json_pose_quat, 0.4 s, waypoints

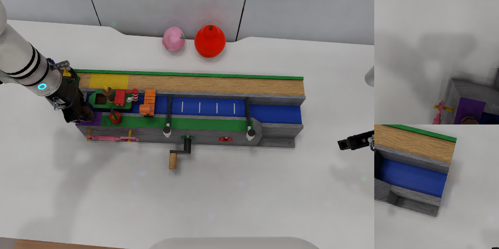R 342 -275 170, 20 7 -98, 34 -94 0, 39. L 384 277 144, 5 -17 -98, 96 28 0, 23. Camera 112 40 771, 38 2 -93, 6 -100 0
{"right": {"position": [0.342, -0.275, 0.170], "rotation": [0.019, -0.980, -0.169, -0.105], "gripper": 0.039}, "left": {"position": [0.384, 0.277, 0.144], "rotation": [0.071, 0.598, 0.797, -0.054], "gripper": 0.023}}

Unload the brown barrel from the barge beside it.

{"right": {"rotation": [0.018, -0.980, -0.169, -0.106], "gripper": 0.040}, "left": {"position": [0.384, 0.280, 0.138], "rotation": [0.071, 0.615, 0.784, -0.054], "gripper": 0.012}}
